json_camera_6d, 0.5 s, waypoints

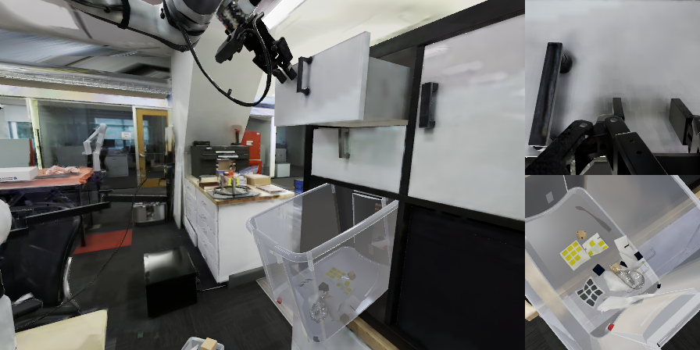R 69 -274 639, 66 59 46, -47 -15 87, 44. Camera 521, 2 -99 -15
{"arm": {"position": [0.069, -0.274, 0.639], "rotation": [-0.583, 0.794, -0.175, -0.470, -0.153, 0.869], "gripper": 0.044}}

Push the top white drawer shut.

{"arm": {"position": [0.157, -0.280, 0.684], "rotation": [-0.571, 0.801, -0.181, -0.473, -0.140, 0.870], "gripper": 0.043}}
